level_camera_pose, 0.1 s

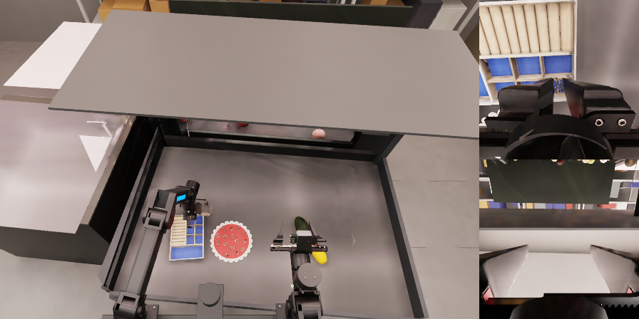R 202 854 340, 2 6 100, -100 2 2, 84. L -201 1279 549, 0 100 2, -3 -2 100, 13. Camera 1344, 2 82 57, 100 -2 0
R551713335502506600400502502084 L450820387500600502497498600013

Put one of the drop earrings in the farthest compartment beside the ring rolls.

L447827388500600499500501600007
